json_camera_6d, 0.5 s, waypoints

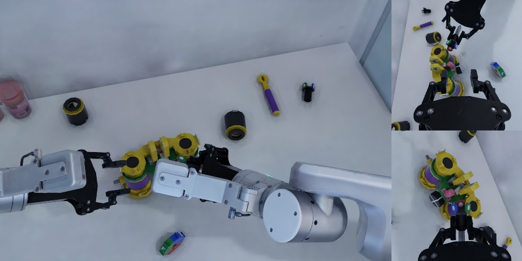R 1 62 685, -50 -15 85, 20 -98 -5, 17. L -119 72 605, 79 -2 62, 19 96 -21, 35. Camera 744, 0 -54 -84
{"right": {"position": [0.001, 0.062, 0.685], "rotation": [-0.841, -0.144, -0.522, 0.202, -0.978, -0.055], "gripper": 0.017}, "left": {"position": [-0.119, 0.072, 0.605], "rotation": [0.589, -0.278, -0.759, 0.185, 0.960, -0.208], "gripper": 0.035}}

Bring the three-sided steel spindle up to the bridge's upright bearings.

{"right": {"position": [-0.038, 0.068, 0.657], "rotation": [-0.805, 0.046, -0.591, 0.085, -0.978, -0.192], "gripper": 0.000}, "left": {"position": [-0.119, 0.072, 0.605], "rotation": [0.590, -0.279, -0.758, 0.185, 0.960, -0.209], "gripper": 0.036}}
